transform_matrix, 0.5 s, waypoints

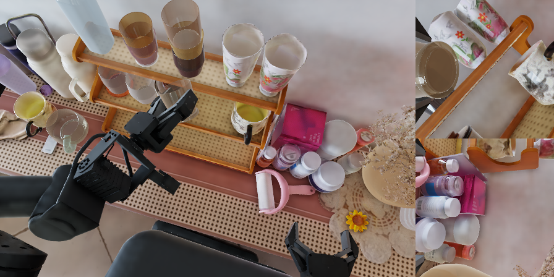R 256 -223 179, 95 16 -27, 17 -99 0, 104. L 386 143 339, 95 -32 -4, 21 72 -67, 65. Camera 166 14 814, 30 10 -95, 32 -95 0
right matrix: 0.270 0.168 0.948 0.256 0.049 -0.986 0.161 -0.223 0.961 0.003 -0.275 0.179; gripper: 0.104
left matrix: -0.239 0.214 0.947 0.386 -0.622 0.715 -0.319 0.143 -0.746 -0.665 -0.038 0.339; gripper: 0.065

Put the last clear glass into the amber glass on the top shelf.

right matrix: 0.270 0.168 0.948 0.256 0.049 -0.986 0.160 -0.222 0.962 0.003 -0.275 0.179; gripper: 0.105
left matrix: 0.119 0.203 0.972 0.423 -0.097 0.977 -0.192 0.229 -0.988 -0.072 0.136 0.447; gripper: 0.050
